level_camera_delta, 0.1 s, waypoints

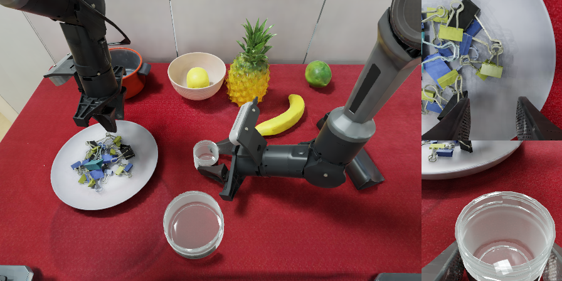R -9 433 267, -84 44 31, 35 1 94, 51. L -207 378 328, -4 99 -12, 15 12 98, 31. Camera 458, -1 81 59, 100 1 0

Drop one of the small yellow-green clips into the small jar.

R500500500501501500495 L500513498500500500501
